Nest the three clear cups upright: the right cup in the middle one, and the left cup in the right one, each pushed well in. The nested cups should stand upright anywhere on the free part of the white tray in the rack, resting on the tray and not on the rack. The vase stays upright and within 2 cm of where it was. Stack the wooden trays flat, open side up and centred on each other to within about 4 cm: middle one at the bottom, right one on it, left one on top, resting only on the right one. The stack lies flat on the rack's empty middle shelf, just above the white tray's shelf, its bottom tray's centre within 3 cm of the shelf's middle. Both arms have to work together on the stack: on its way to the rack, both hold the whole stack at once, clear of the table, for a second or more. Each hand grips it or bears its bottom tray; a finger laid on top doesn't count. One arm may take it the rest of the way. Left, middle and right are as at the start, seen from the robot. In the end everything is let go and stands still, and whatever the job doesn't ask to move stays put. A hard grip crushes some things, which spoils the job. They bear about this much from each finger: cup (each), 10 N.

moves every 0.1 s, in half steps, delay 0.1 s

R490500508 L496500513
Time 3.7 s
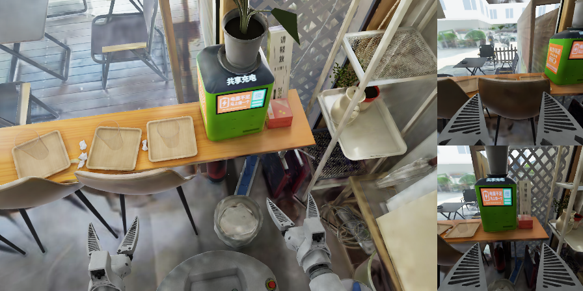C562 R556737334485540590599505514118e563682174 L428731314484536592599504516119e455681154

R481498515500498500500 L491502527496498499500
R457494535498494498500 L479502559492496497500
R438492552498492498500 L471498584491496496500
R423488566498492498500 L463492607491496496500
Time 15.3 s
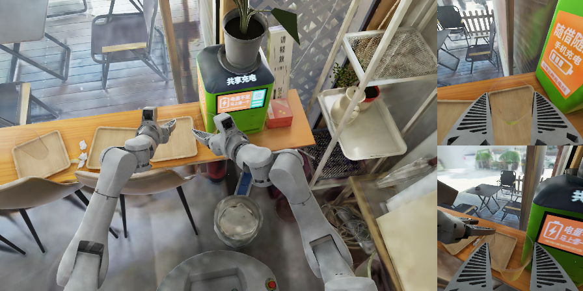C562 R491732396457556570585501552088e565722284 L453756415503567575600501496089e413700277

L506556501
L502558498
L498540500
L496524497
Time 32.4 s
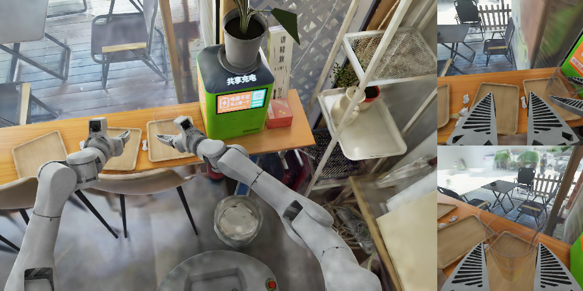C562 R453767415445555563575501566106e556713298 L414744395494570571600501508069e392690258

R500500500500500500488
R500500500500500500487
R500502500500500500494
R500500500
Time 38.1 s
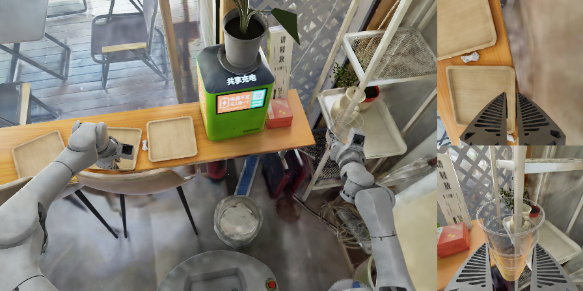C562 R623755403525555580595500470090e600719255 L405784380491598517495517402018e402656292

R609520529502522500500 L494508497
R608524533502522500500 L494502501
R606528535502524500500 L494500501
R591536538502520500500 L494500501
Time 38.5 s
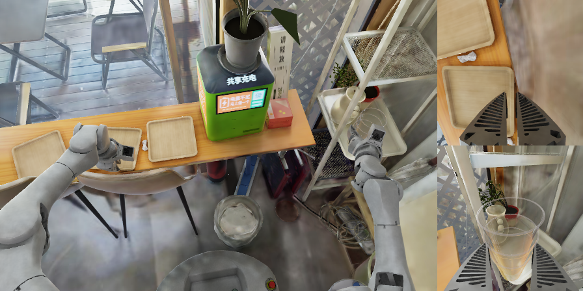C562 R645761408538556574589500455089e598719264 L405785380491598517495516401018e403657292

R576546542502514500500 L496500499
R554556542502508500500 Le507490507
R537558541 Le507490507
R522560534 L502488511
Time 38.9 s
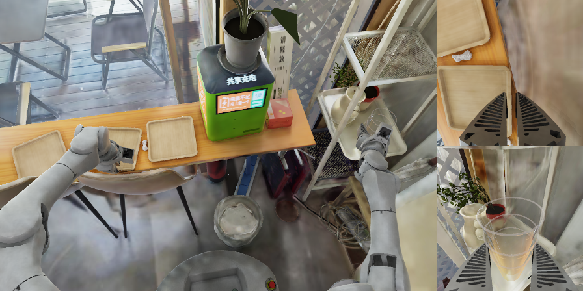C562 R656773416542556572586501449089e595718274 L404785379490598516494516401018e403657293

R516558525 L499496504
R505548515 L499502496
R499538508 L501502496
R497524504
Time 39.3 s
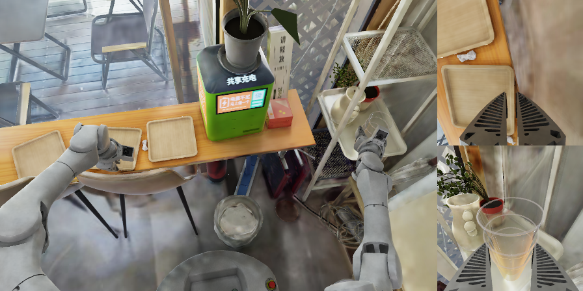C562 R659783419542555572586501448089e592717280 L404785380490598517495516401018e403656293

R496516501
R495506503500500498519
R495504503500500500519
R498502502500500500511
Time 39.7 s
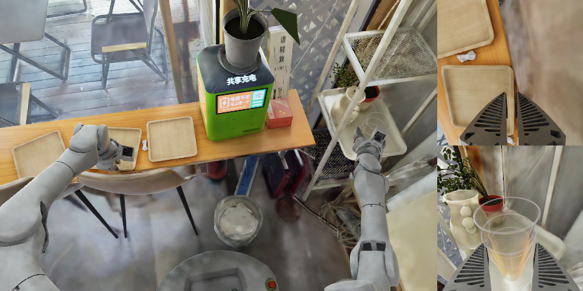C562 R659785419543555572585502448105e591717280 L404785380490598517495516401018e403656293

hold
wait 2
R492494490 L500506502
R487486479 L502512502
R472476454 L504524501
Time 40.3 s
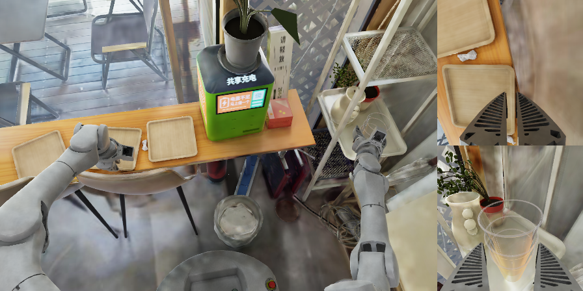C562 R658782418543554572585502448106e592718276 L404785381490598517495517402018e404657293

R459466436500496502500 L508532499
R442462429503490507493 L509534497
R434462425504488511493 L507532497
R419462431507484516481 L505526495
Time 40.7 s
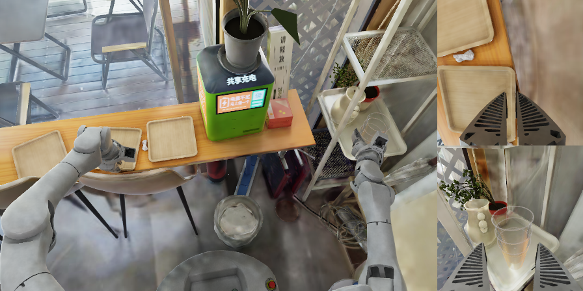C562 R648771407537553576587507452099e595721260 L404790381490598517495517402018e406659295

R410462435511478520486 L505520495
R400464444510476524479 L504512499
R398466447508476526486 L504508501
R389472460501480529481 L504504499498502500492
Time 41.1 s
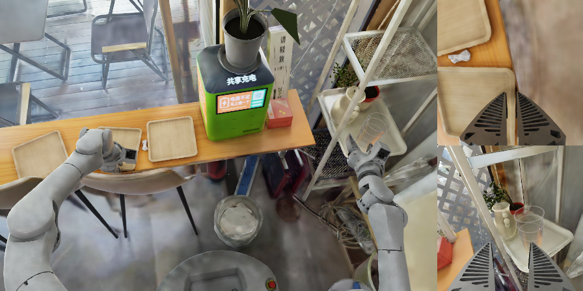C562 R630761397517550585591526467068e598721245 L404792381490598517495517402018e408661296

R384480467495482528489 L505504497498502500492
R381488483487486526486 L507504507504502499500
R381498493481490525492e473516548 L509504518509502497500
R379494507479490525488e466518577 L502504525514500498500
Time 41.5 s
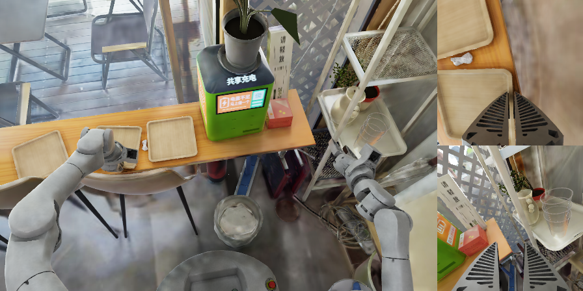C562 R607759393499559581587540472047e596722246 L406792384491598520494519402009e407661295

R378492513477490524492 L497504530518500499500
R379494517475492524489 L490504531518500501500
R379494517475492524493 L486504534520500502500
R379492517478494522484 L488504534520500500500
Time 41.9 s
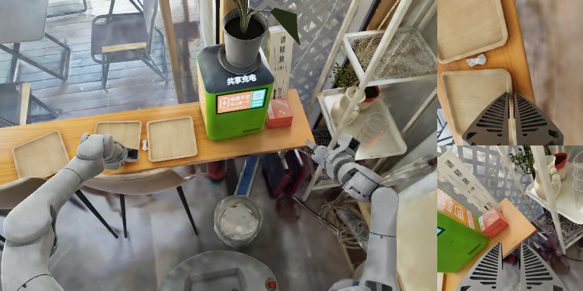C562 R582760394483571568581550468032e592723261 L406792392492594534494533406009e405663293

R383492516478496522487e540470550 L485506528518500499500
R384494512480500523495e601446524 L486504522516500501500
R419502508477508514500 L489504518512500502500
R416500505480514511500 L490504508506500501500
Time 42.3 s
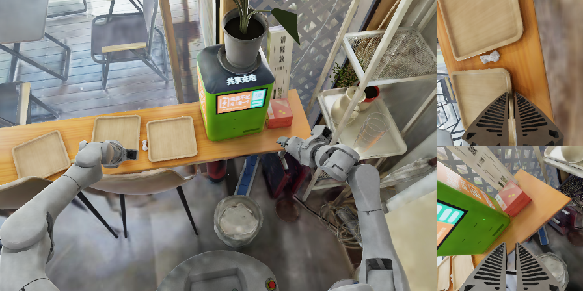C562 R554762394469578555572557461018e598716271 L405793397493589544495544410009e403665291

R410494506482518511500e560436551 L491502503
R408490506484522509500 L496502501
R408484512488526508500 L496504501
R402478513488526510500 L500504502
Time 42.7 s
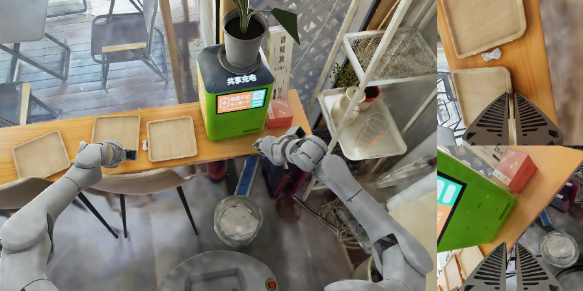C562 R532766391470583547562554443018e606706282 L404793398492589545496545411009e403665291

R396476514488524512500 L502504500
R393472520490524512500 L502504500500502502491
R383474516489524514500e436474588 L500504500500502502491
R380484513489524514500e420488575 L500504500500502500492
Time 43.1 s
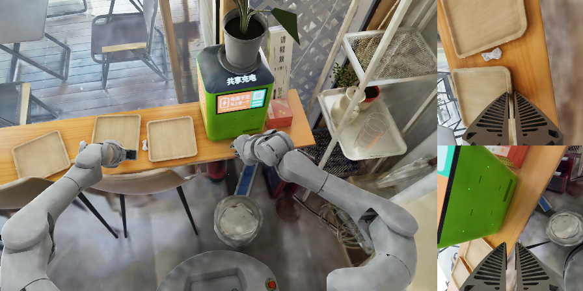C562 R511767389471586541547550427018e598702296 L404793398492589545495545411009e403666291

R379486519492522513500 L498502498500500500492
R374502512491520515500 L499494496502500500492
R373514506491520515500 L498486498
R375520508494518513500 L494462499504498501493
